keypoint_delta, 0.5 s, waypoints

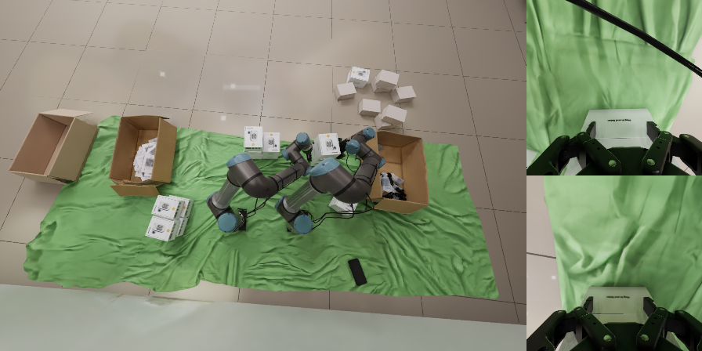R 523 1125 446, -32 95 -2, 7 0 -100, 88. L 354 1127 433, 41 91 3, -6 0 100, 88. Camera 1205, -1 97 23, 100 1 0

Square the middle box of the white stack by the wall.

R487517494504500503494500503 L516517506503501496493500496
